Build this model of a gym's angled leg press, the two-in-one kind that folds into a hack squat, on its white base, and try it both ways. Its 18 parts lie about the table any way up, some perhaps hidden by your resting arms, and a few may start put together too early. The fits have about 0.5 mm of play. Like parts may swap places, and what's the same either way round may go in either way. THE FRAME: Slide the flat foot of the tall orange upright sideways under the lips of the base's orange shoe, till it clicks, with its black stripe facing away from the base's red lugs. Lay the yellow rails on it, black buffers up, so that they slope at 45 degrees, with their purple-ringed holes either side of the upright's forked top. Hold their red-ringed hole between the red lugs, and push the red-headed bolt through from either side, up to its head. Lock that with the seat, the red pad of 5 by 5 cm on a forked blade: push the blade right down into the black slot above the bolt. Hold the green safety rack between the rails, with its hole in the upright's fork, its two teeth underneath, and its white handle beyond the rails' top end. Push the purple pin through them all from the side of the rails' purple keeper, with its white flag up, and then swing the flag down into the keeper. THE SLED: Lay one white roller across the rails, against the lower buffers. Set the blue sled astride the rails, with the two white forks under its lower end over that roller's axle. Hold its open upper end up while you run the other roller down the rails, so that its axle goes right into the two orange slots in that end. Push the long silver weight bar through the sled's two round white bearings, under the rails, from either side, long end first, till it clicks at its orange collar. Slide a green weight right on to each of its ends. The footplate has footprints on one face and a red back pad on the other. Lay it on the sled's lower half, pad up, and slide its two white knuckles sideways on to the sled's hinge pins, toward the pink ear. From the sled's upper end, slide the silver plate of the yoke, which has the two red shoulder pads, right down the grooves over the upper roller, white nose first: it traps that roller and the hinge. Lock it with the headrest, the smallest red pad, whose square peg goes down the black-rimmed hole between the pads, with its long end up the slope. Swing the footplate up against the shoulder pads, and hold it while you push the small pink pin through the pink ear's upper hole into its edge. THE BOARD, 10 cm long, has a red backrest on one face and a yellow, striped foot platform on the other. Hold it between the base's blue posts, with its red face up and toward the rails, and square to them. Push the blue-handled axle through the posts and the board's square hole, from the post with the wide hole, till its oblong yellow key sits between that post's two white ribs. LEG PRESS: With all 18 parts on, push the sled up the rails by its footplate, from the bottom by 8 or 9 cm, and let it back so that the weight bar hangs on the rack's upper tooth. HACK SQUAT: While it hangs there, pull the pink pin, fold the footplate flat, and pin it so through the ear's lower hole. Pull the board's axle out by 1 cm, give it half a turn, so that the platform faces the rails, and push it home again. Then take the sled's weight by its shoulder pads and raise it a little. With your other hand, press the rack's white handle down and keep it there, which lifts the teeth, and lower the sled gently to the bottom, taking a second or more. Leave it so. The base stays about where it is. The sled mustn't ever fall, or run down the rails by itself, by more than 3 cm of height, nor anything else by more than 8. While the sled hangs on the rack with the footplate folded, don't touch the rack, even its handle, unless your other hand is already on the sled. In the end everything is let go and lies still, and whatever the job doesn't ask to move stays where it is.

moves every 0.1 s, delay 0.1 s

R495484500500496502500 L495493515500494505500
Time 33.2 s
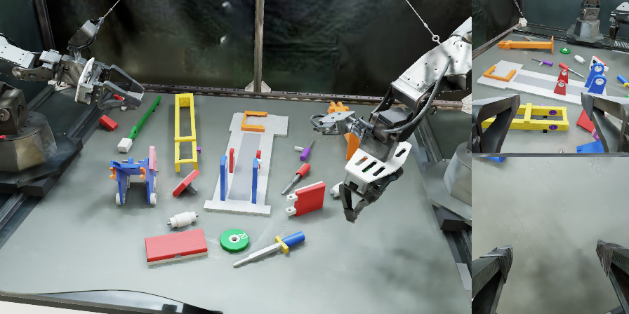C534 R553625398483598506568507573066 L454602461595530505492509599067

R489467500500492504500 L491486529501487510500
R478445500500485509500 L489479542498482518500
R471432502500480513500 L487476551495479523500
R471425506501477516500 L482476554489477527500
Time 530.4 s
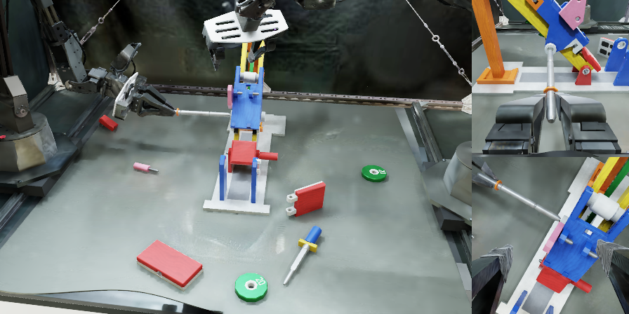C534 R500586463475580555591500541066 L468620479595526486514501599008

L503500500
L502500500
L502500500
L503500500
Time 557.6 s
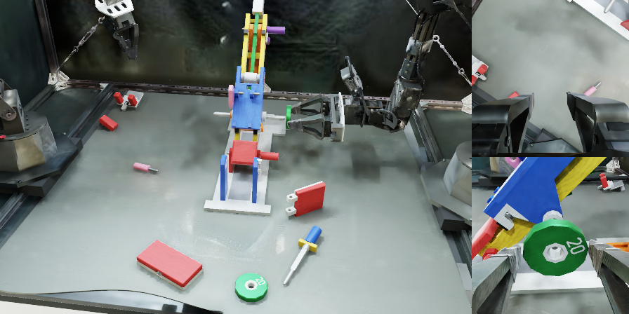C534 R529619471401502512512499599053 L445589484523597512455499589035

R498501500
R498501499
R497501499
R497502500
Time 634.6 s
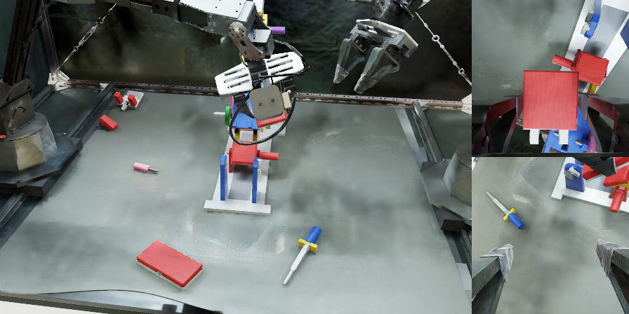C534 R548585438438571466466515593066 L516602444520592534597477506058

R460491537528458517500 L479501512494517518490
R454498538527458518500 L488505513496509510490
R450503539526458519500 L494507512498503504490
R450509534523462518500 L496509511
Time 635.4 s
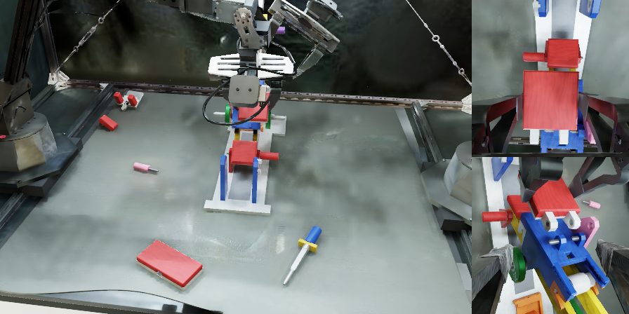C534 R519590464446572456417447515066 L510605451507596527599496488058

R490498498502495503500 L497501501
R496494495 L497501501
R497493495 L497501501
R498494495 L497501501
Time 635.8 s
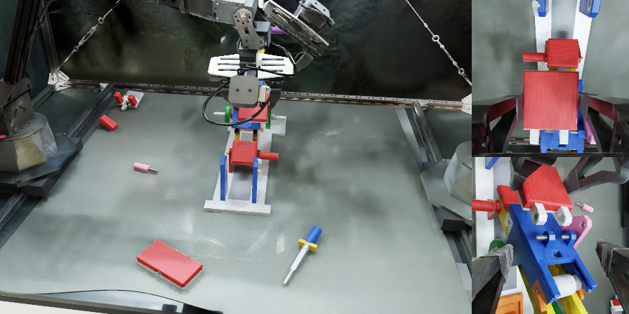C534 R516591466447572455418444507066 L510605451507596527599496488058

R499495494 L497501501
R499495494 L498500501
R499495494 L498500502
R499495494 L499500501
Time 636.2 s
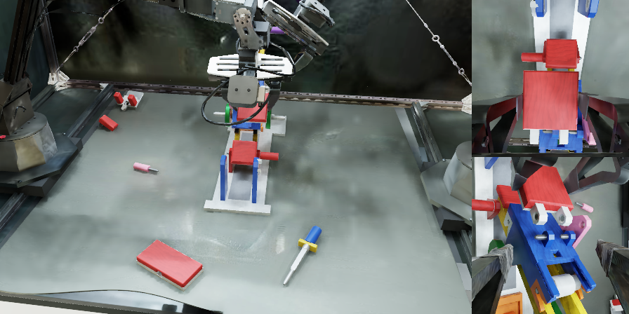C534 R516591466447572455418444507066 L510605451506596527599497488058

R499495494
R498494494
R499495494
R499495495
R499495496
R499495496
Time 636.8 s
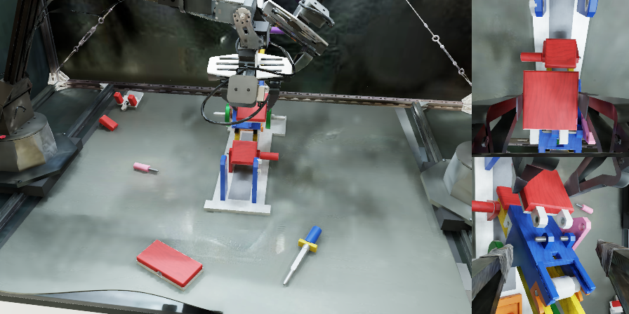C534 R515591465447572455418444507066 L509605451506596527599497488058

R499495496
R499495496
R499495496
R500495497
R500495498
R500497499
R500497500
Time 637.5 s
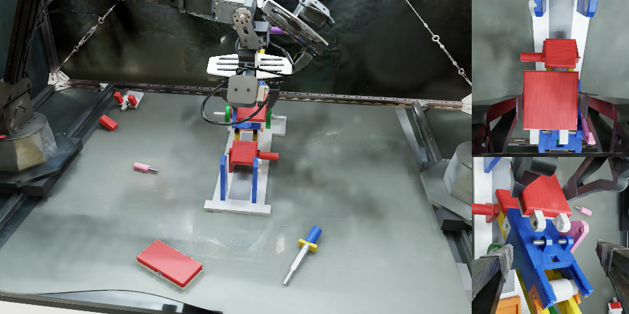C534 R515591464447571454418443507066 L509605451506596527599497488058

R500497500
R500497500
R500497500
R500498500 L500502502
R500498500 L501504504501499501490
R500498500 L500504505
L501506505502500501490
L501508505
L500509504502499501490
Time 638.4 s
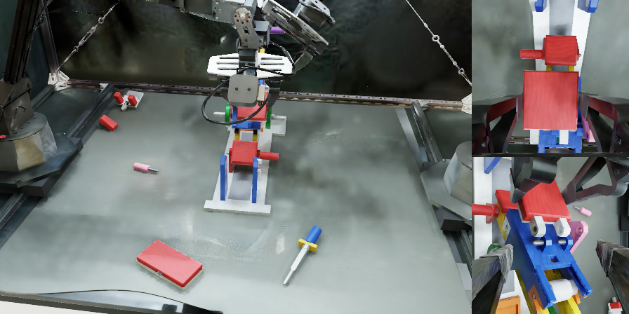C534 R515590464447571454418443507066 L510605452506596528599497488058

L500508503
L500507502
L500507501
L500507500
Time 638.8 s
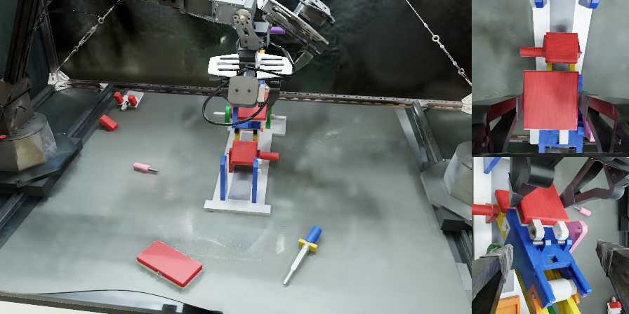C534 R515590464447571454418443507066 L510606453507596529599497488058

L500507500
L500507500
L500507500
L500507500
L500506500
L500504500
L500502500
hold
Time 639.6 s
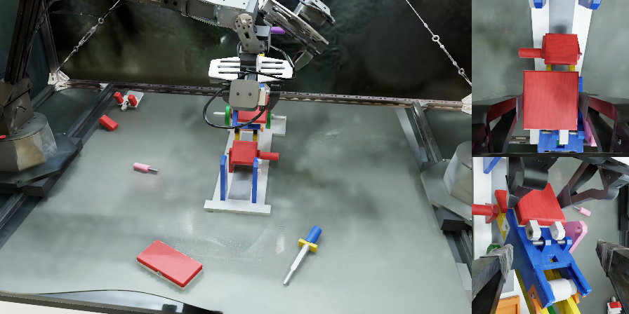C534 R515590464447571454418443507066 L510607453505595529599498489058

L500502502
L500504504
L500505505
L500506506
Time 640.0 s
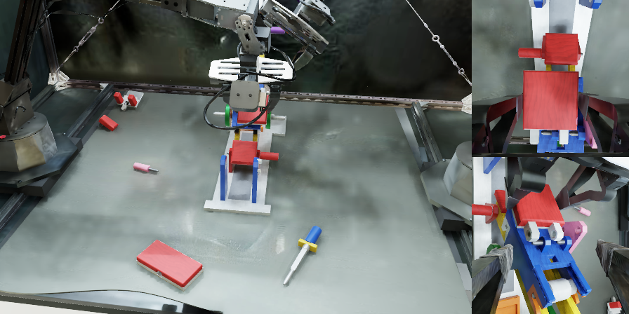C534 R515590464447571454418443507066 L510608454505595529599498489058

L500506505
L500506505
L500504503
L499503501
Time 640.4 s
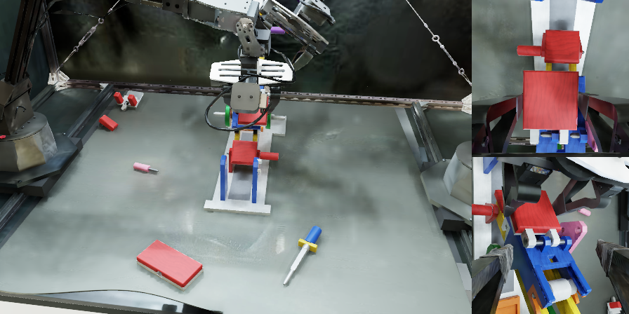C534 R515590464447571454418443507066 L510610455505595529599497490058

L499501501
hold
hold
hold
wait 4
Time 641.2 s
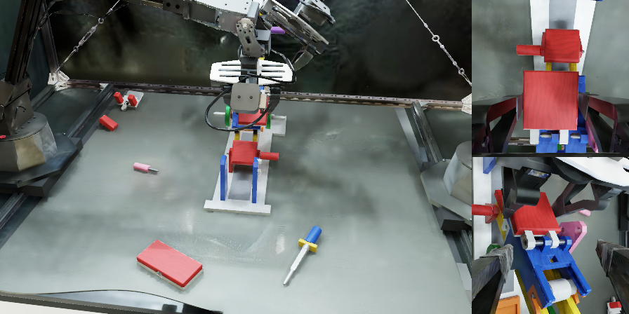C534 R515590464447571454418443507066 L510610456505595529599498489058

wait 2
L500500500
L499500499
L498500500499501500490
L498499500
L498498500
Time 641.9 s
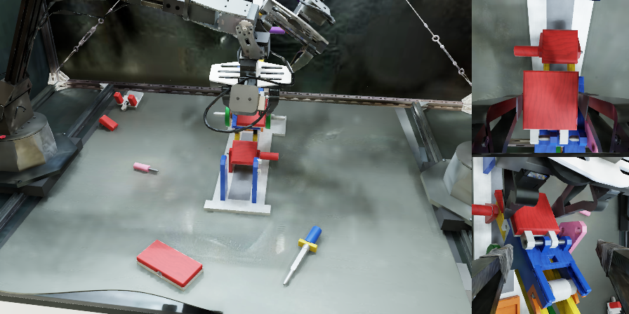C534 R515590464447571454418443507066 L510611456505596529599499488058

L498497500
L498496500
L497496500
L496496501
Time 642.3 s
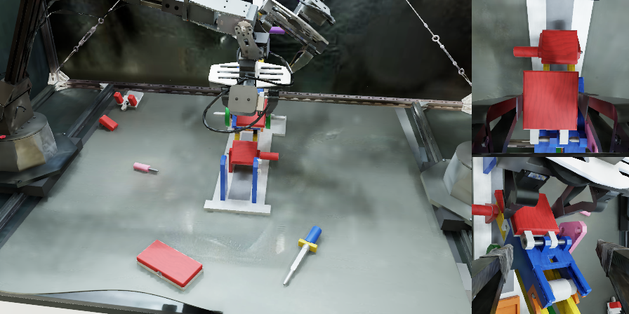C534 R515590464447571454418443507066 L509611456505596529599498488058

L495496501
L493496501
L492496501
L492496501
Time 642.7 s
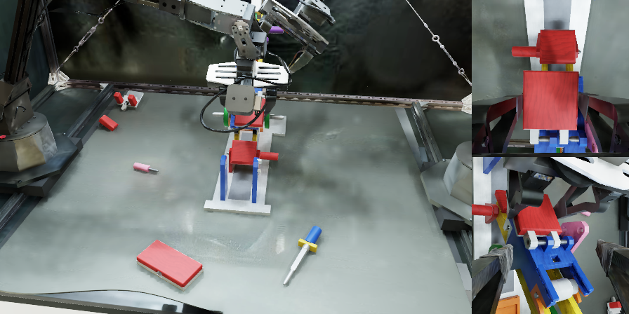C534 R515590464447571454418443507066 L508611456506596529599498487058

L500500500500500500490
L500500500
hold
hold
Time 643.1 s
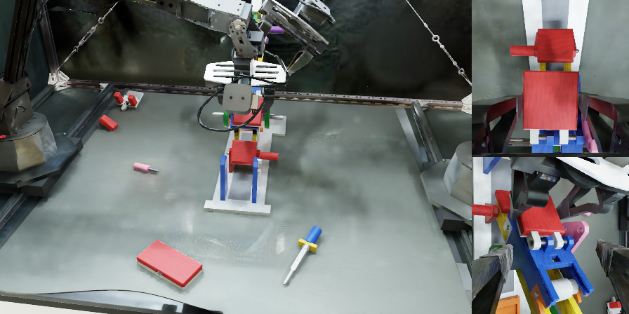C534 R515590464447571454418443507066 L508610456506595529599498487058

hold
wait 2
L501500499499499500490
L502499498498498500490
L502499498498497500490
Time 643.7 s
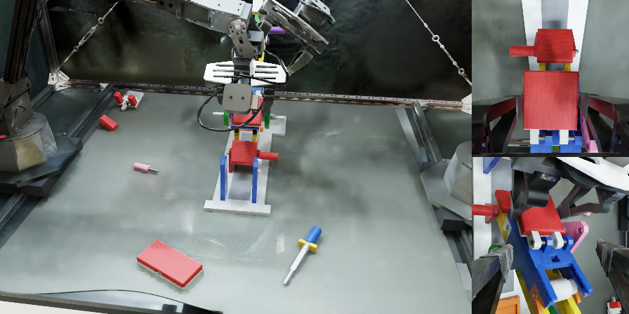C534 R515590464447571454418443507066 L508611456506596529599498487058

L503499497497497499490
L503499497498497499490
L503499498
L502499498
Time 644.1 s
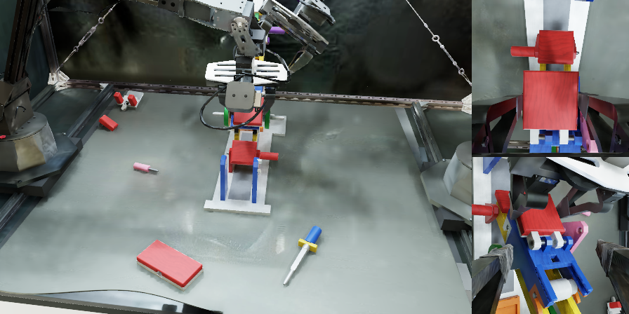C534 R515590464447571454418443507066 L508610456505596527599498490058

L502499498
L502499498
L502499498
L502499498
L502500498
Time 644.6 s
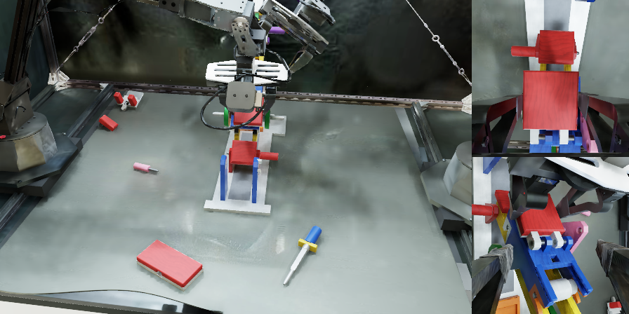C534 R515590464447571454418443507066 L508610456505596527600498490058

L502500498
hold
hold
hold
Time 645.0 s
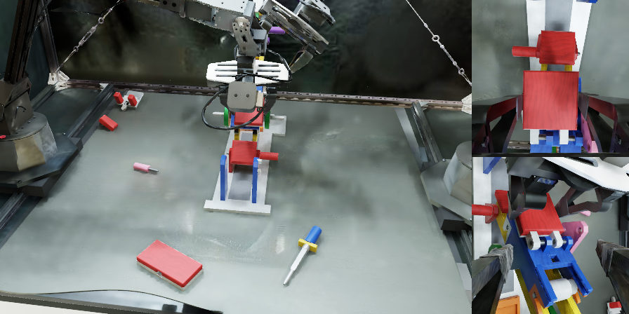C534 R515590464447571454418443507066 L508610456505596527600498491058

hold
L497499499
L495499500
L493500500
L492499500
L491499500
L491499500
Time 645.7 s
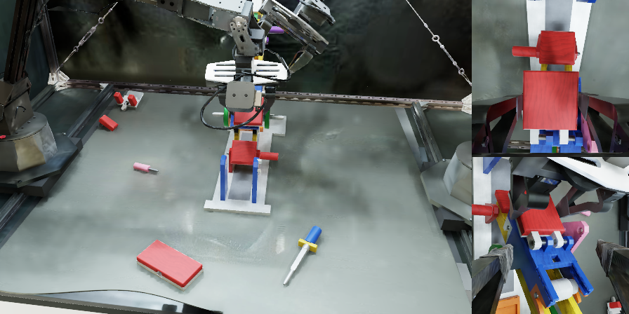C534 R515590464447571454418443507066 L508610456506596527599496490058

L490499500
L490500501
L500500500500500500490
L500500500
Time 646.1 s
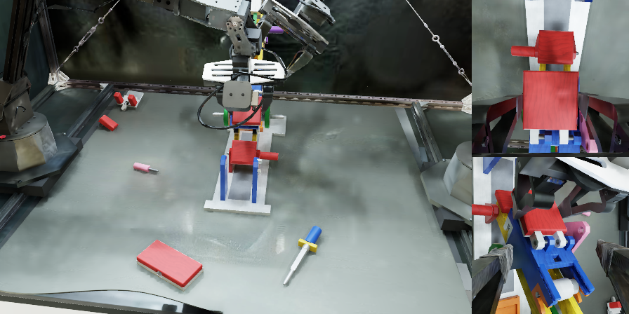C534 R515590464447571454418443507066 L507610456507596527599495490058

hold
L498501499
L498501499
L498501500
L498501500
L498501500
L498501500
hold
L497501500
L497501500
L497501500
L497501500
L497500500
L497500500
L497500500
L497500500
L500500500
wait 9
L500501501
L501501501
L502500501501500501490
L503500502501500502490
L503500501
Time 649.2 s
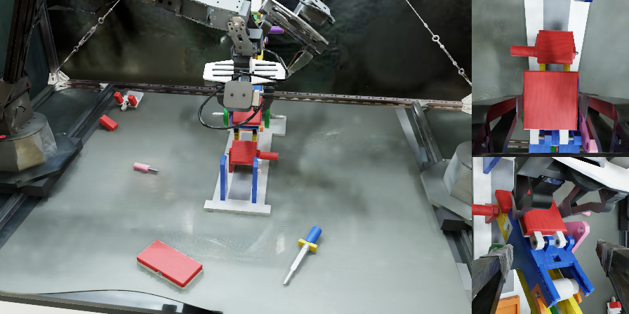C534 R515590464447571454418443507066 L507610456506596527599497490058

L502499501
L502499501
L502499502
L502499501
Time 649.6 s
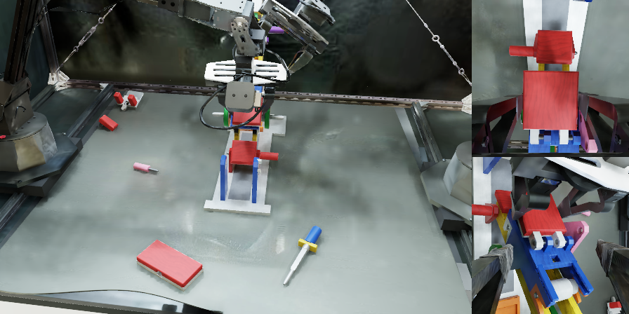C534 R515590464447571454418443507066 L507610456504596527600498490058

L502499501
L502499501
L502499501
hold
L502499501
hold
L502499501
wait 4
L497499502
L494499502
L491499502
L490499502
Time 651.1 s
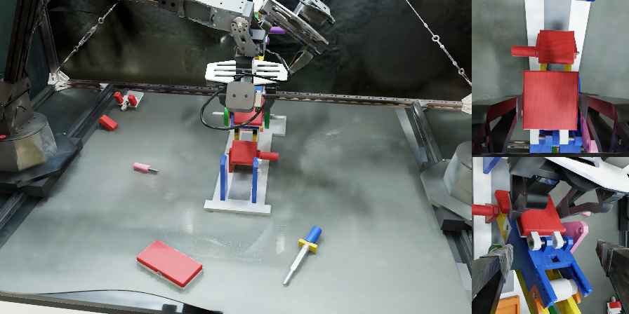C534 R515590464447571454418443507066 L508610456505596527599497490058

L489500502
L489499502
L491499502
L493500501
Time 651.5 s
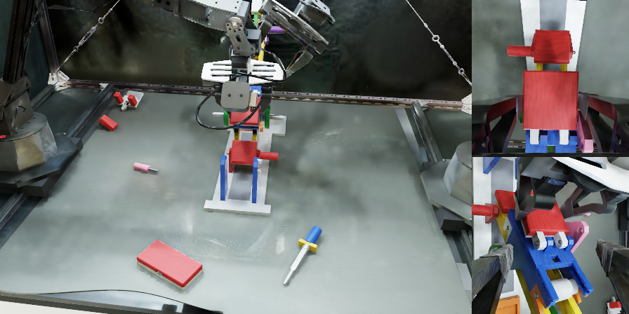C534 R515590464447571454418443507066 L506610457506596527599497489058

L494499501
L494499501
L495499501
L495499501
L495499501
L495499501
L495499501
L496499501
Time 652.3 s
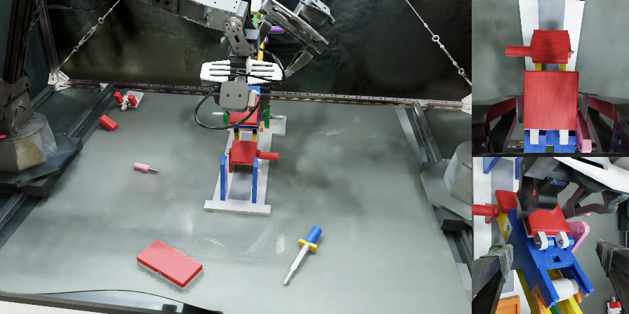C534 R515590464447571454418443507066 L506610457506596527599497489058

L496499501
L500500500500500500490
hold
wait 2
L499500500500500500514
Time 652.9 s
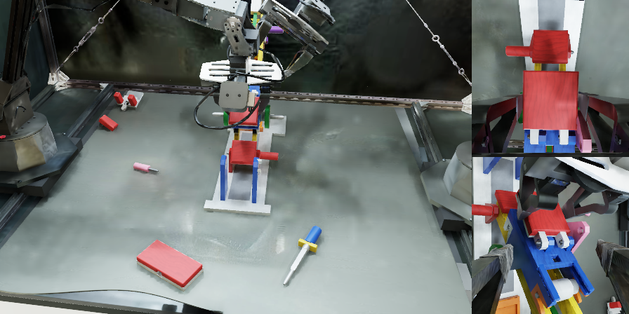C534 R515590464447571454418443507066 L506610457506596527599497489058

L499500500500500500510
L499500500500500500508
hold
hold
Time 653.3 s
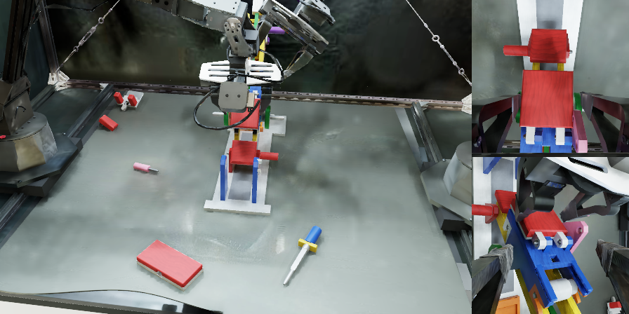C534 R515590464447571454418443507066 L505611457505596527599498489066

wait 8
L500495498
L500489496
L500483495
L501479494
L501476491
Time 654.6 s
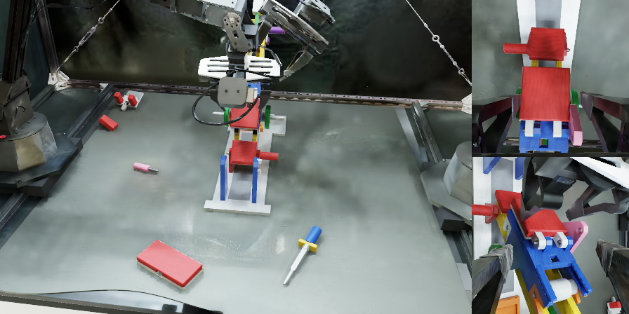C534 R515590464447571454418443507066 L504607457505596528599498490066

L501473490
L501480492
L502489495
L502496496
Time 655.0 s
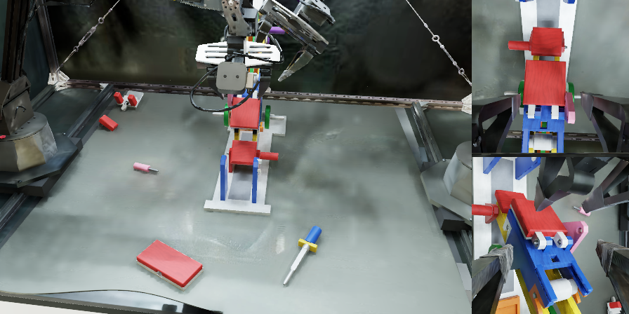C534 R515590464447571454418443507066 L504601455504596528600498491066

L503498497
L503498497
L503498497
L502499497
L502498497
L502499497
L502499497
L502499497
L502498497
L502498498
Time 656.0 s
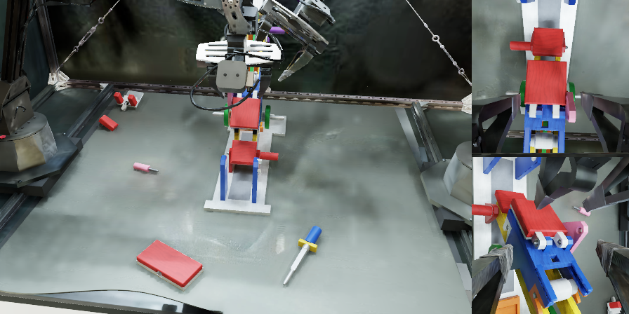C534 R515590464447571454418443507066 L504600454505596528599498490066

L502499499
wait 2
L486493504501492502500
L472486509501483503500
L459472517500474501500
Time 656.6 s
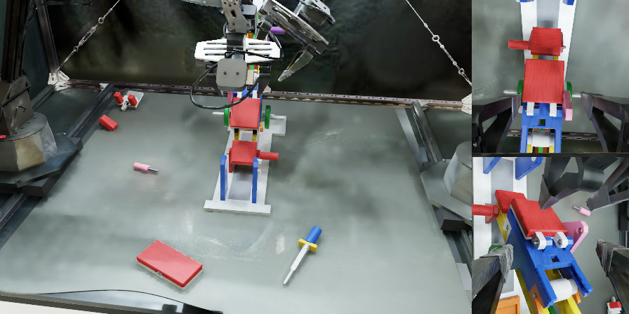C534 R515590464447571454418443507066 L502598455503596528600498495066

L452464524498469499500
L455476543496461495500
L461493559495455492500
L467511568496451491500
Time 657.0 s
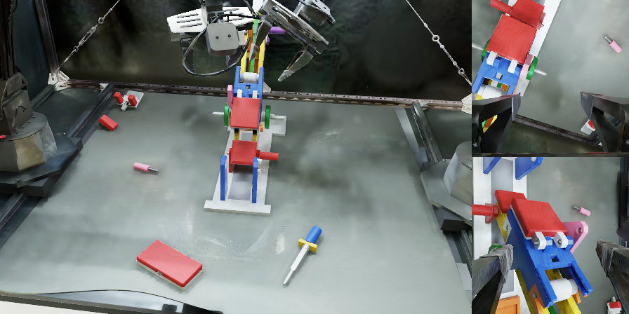C534 R515590464447571454418443507066 L487588464497597525593494535066

L469520569497450491500
L468526565497451491500
L465530562497451491500
L461531559498450491500
